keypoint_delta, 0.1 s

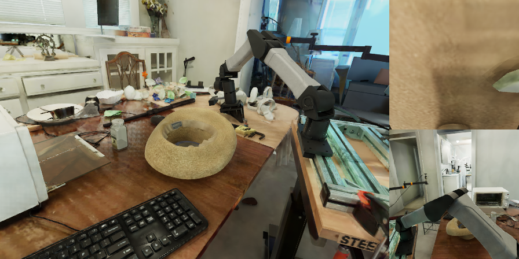R 255 372 977, 25 97 -8, 31 0 95, 41. Camera 389, 2 41 91, 100 -5 0

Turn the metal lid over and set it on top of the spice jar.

R502471502511502544485501466
